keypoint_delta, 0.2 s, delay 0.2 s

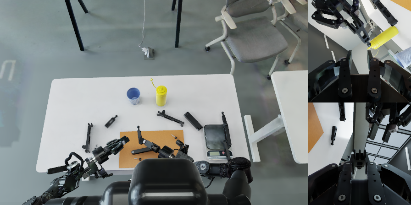R -67 1097 277, -83 13 54, -22 -97 -10, 21. L -149 1068 275, 81 11 58, -42 80 43, 34. Camera 1272, -1 91 41, 100 1 0

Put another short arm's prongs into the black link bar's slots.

R487503515487478487481520456 L486481523518477488523553429
